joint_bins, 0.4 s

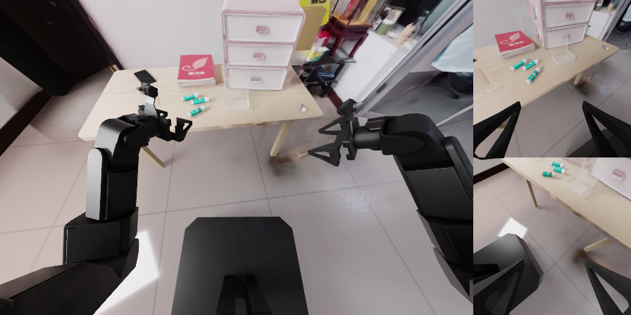R joints -5 45 1 -115 -64 32 70, 464 -234 156, 41 58 -70, 81 -58 0, 99. L joints 7 -20 4 116 33 -16 -63, 551 217 161, 80 -37 -48, -42 -91 0, 99. Torso joints 160. Base. Camera 217 23 483, 50 -1 -87, -1 -100 1

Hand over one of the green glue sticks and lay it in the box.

128 128 128 128 128 128 128 253 128 128 128 128 128 128 128 252 128 142 136 125
